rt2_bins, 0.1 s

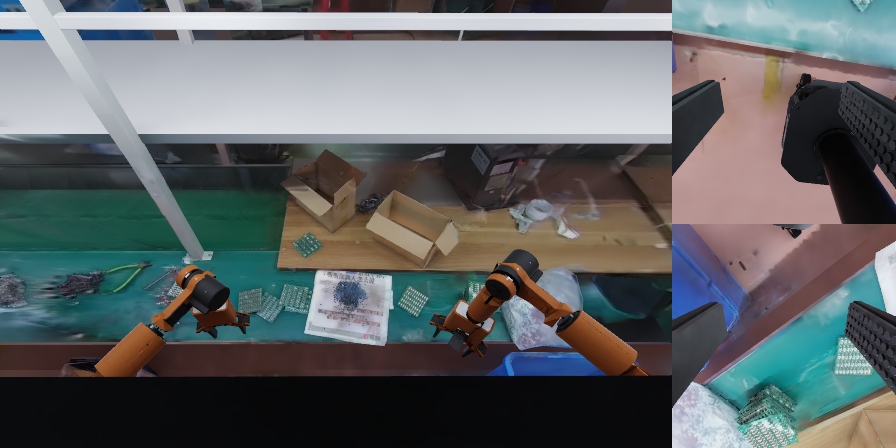R 321 -302 194, -1 1 -100, 60 80 0, 73. L 371 300 141, -1 0 -100, 15 -99 0, 72. Base. Camera 57 1 1055, 61 0 -79, 0 -100 0

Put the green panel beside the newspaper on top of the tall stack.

0 128 128 128 128 128 128 0 128 128 128 128 128 128 1 132 128 128
